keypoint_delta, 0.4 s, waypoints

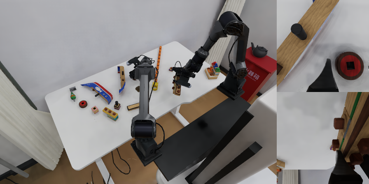R 260 786 798, -12 84 53, -95 -26 20, 31. L -28 891 914, -34 86 38, 75 0 66, 67. Camera 932, 0 77 64, 100 0 0

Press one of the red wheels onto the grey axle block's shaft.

R500500500470492506529508494 L503519511498502500497502488
